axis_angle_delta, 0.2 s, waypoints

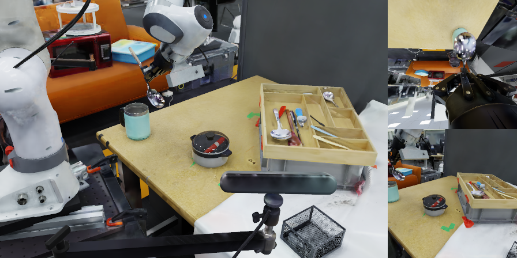R 376 249 240, -25 66 -70, -95 -31 4, 6. Camera 10 -830 710, 38 77 -51, 90 -44 0

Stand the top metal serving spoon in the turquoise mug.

position: -2.5 4.0 0.0; rotation: 0.81 0.13 0.57 10.4; gripper: 0.0
